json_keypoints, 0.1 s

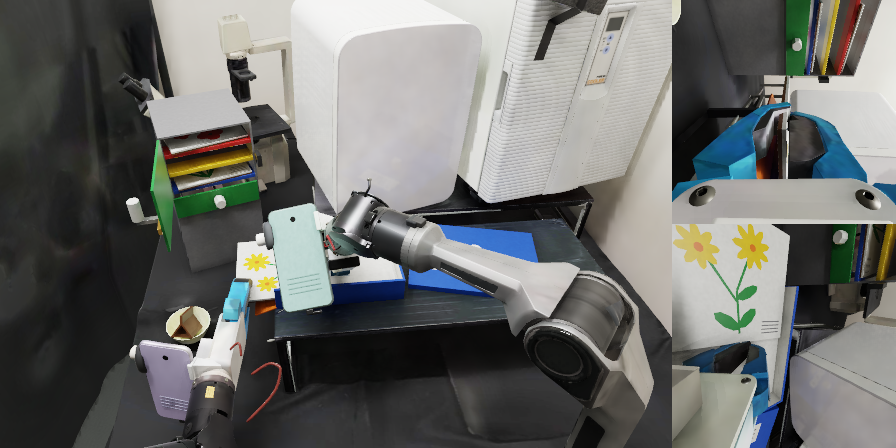R 433 -37 173, 70 10 -70, 70 11 71, 0. L 375 124 163, 100 -5 -4, 4 0 100, 5. Camera -219 32 744, 79 -9 -61, -12 -99 -1
{"right": {"points": [348.8, -49.5, 257.4, 426.1, -38.1, 165.8, 440.0, -35.8, 180.0]}, "left": {"points": [255.7, 129.2, 167.7, 376.0, 123.6, 175.3, 375.0, 123.5, 150.3]}}

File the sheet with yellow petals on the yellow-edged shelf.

{"right": {"points": [346.7, -58.0, 275.4, 411.2, -47.7, 170.4, 452.4, -40.8, 213.5]}, "left": {"points": [256.1, 129.5, 167.9, 376.3, 123.7, 173.0, 375.5, 123.7, 153.0]}}
